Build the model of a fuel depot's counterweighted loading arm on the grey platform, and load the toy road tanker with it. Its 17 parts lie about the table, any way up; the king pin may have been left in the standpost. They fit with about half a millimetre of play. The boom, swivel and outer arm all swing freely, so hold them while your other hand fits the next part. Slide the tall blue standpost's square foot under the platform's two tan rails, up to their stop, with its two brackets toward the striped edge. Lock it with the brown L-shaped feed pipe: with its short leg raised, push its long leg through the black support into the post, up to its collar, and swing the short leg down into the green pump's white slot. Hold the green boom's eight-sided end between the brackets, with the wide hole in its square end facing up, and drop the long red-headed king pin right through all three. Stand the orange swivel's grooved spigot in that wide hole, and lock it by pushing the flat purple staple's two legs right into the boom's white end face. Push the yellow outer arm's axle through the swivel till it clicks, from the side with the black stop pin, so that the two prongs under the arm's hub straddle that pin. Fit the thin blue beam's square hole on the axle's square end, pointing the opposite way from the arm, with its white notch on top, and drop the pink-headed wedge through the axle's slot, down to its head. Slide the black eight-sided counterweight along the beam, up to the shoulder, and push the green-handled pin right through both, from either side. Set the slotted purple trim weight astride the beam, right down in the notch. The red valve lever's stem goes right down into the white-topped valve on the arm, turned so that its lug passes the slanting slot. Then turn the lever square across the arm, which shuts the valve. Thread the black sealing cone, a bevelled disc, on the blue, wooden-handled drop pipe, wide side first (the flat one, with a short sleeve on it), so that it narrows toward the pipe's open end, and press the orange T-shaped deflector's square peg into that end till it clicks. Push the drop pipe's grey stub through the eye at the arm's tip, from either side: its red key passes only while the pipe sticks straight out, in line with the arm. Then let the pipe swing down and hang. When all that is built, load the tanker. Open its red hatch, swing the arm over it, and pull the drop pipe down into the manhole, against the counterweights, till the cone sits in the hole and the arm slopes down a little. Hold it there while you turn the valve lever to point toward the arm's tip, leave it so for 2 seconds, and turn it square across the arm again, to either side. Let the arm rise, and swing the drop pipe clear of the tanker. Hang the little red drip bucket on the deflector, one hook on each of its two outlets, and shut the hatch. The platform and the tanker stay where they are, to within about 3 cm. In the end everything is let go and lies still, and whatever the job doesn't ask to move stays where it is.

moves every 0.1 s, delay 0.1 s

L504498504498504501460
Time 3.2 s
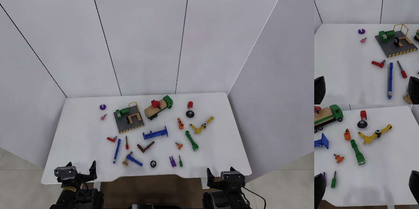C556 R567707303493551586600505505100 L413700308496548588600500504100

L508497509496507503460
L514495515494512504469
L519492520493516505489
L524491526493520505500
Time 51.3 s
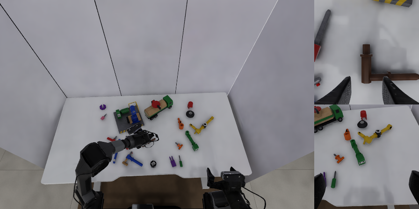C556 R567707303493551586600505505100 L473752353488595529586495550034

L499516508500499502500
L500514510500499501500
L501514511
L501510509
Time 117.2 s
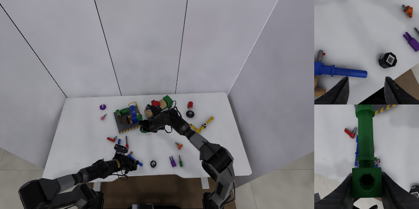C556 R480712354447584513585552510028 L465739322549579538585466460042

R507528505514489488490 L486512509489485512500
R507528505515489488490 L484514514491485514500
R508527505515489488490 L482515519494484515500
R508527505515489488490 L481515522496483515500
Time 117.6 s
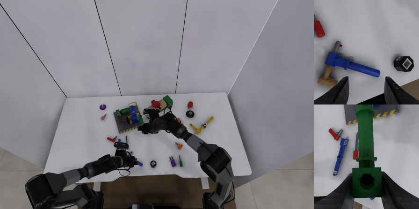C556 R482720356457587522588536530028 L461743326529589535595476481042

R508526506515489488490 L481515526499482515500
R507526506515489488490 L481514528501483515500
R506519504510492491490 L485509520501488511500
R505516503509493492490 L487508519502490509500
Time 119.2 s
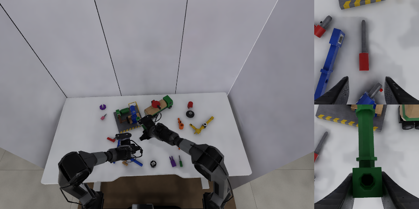C556 R484735363471587541581500558028 L453752344489590543599504516042

L497499502
L497499501
L497499501
L498499501
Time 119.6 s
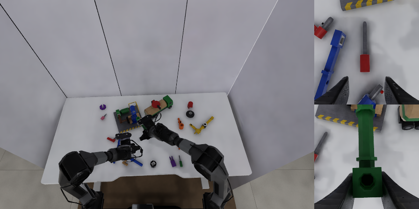C556 R484735363471587541582500558028 L452752345488589543598505516042

hold
hold
hold
hold
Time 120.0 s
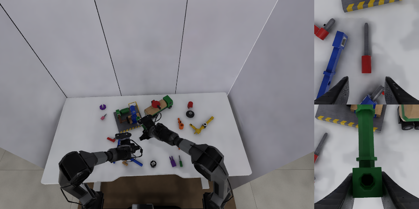C556 R484734363471586541582500557028 L452752345487589544598506517042

R498499501501500501490
R497499501503501502490
R495500506503501502490
R494502511
R497504508
R496502509
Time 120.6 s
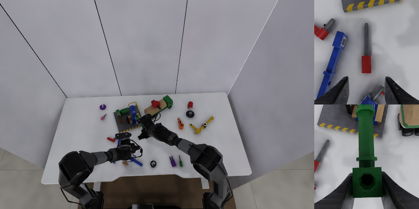C556 R481734365469584544582500557028 L452752345487589544598506517042

R497501509
R497501510
R500503506
R501502505
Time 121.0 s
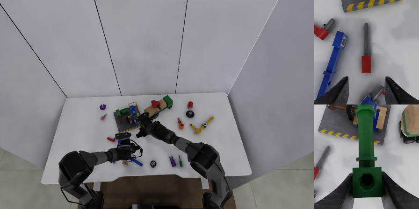C556 R479734368469583545582500558028 L452752345487589544598506517042

R501502505
R500502506
R499502507
R501502505
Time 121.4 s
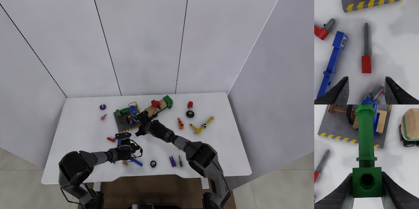C556 R477734370469584545582499558028 L452752345487589544598506517042

R503502502
R504503500
R505503500
R504503500
R504503500
R504502500
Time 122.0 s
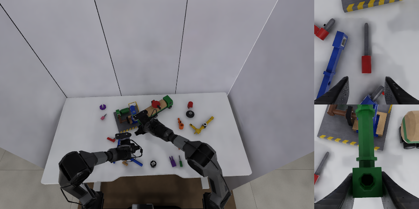C556 R477734371469584545582500557028 L452752345487589544598506517042

R503502500
hold
hold
hold
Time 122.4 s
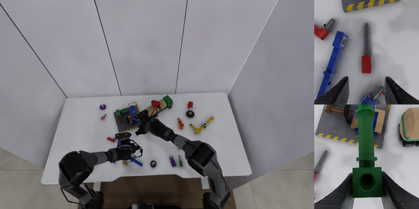C556 R478735371470585544582500557028 L452752345487589544598506517042

hold
R499499498
R498499497
R498499497
R498499498
R498499499
R498499499
R498499498
R498499498
R498499498
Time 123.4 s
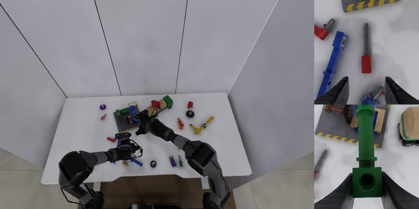C556 R478735371470585544582500557028 L452752345487589544598506517042

hold
hold
hold
hold
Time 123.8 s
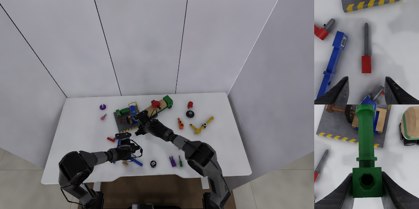C556 R478735370470585544582500557028 L452752345487589544598506517042

L498509504501500500488
L497517508501500500488
L498516507501500500494
L498517506
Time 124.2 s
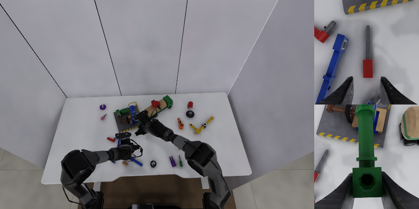C556 R478735370470585544582500557028 L451755347486588545598507517031

L498516505
L497517504
L498513502
L499511501
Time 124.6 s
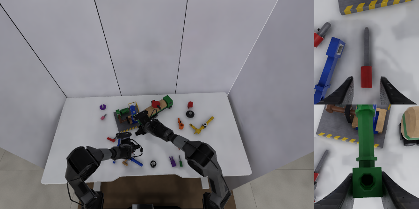C556 R478735370470585544582500557028 L451759349486588545598507517031

L499510501
L499511501
L499510500
L499510500
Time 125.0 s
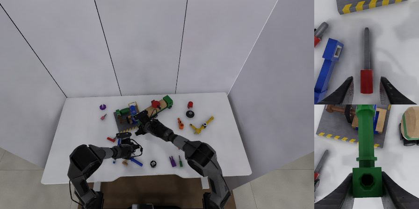C556 R478735370470585544582500557028 L450761350486588545598507517031

L499510500
L499509499
L500506498
L500504497
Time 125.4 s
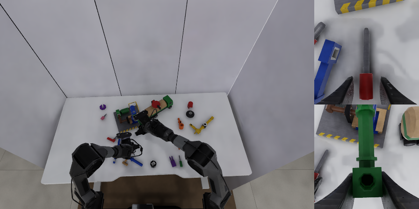C556 R478735370470585544582500557028 L450763351486588546598507517031

L500504497499500499469
L500504497499500499469
L500504497499500499483
L500503497499500499485
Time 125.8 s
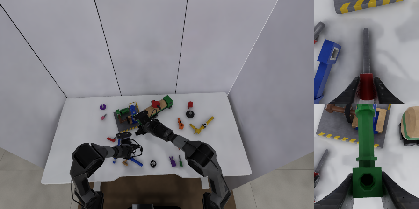C556 R478735370470585544582500557028 L450763351486588546598506517015

L499503497499500499485
L499503497499500499485
L499503497
L499503497
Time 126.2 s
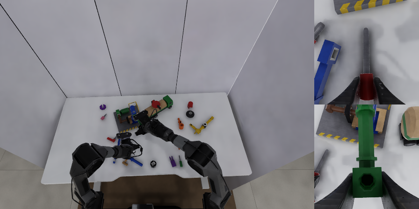C556 R478735370470585544582500557028 L450763351487588546598506517015

L498503497
L498503497
L499503497
L499503497
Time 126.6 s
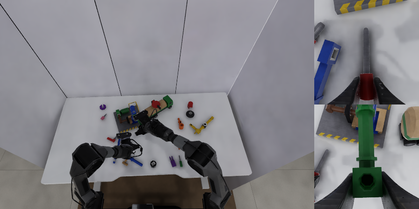C556 R478735370470585544582500557028 L450763351487588546598506517015

L498503497
L498503497
L498492498499499499490
L498482500500498499490
L497473496499495495490
L495466494498492492490
L493466491496488488490
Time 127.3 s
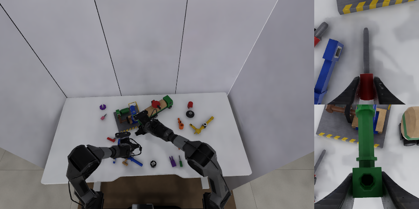C556 R478735370470585544582500557028 L450757350490589544598501520015

L492470488494486486490
L493473488493484484490
L494475487493484483490
L495476488493484483490
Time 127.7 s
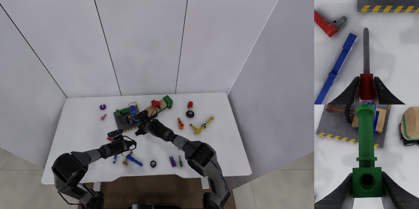C556 R478735370470585544582500557028 L447750347497593537593490535015

L496476489493484482490
L496476491493485482490
L498475493493485482490
L500474496494485482490
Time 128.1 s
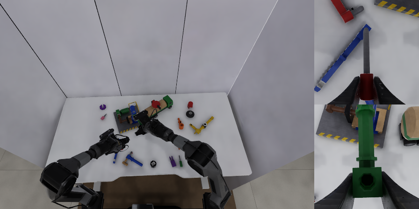C556 R478735370470585544582500557028 L444744343507596528582478553015

L502473498494485481490
L503473500494485481490
L504473501494486481490
L505473504495486481490
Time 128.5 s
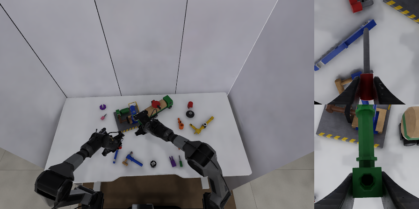C556 R478735370470585544582500557028 L443738342520595522565470570015

L506472507495486481490
L507471510495485481490
L508471512495485481490
L510471515495486480490
